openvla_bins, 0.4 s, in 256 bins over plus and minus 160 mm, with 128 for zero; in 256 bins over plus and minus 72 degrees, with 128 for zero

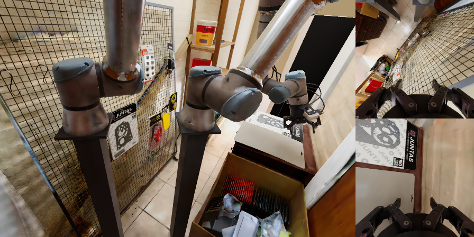R 643 77 849, 33 90 29, 81 -11 -58, 87. L -310 -544 719, -20 46 86, -97 0 -23, 88. Camera 563, 9 -85 -53

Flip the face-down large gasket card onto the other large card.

128 129 127 128 128 128 254 128 128 128 128 128 128 255
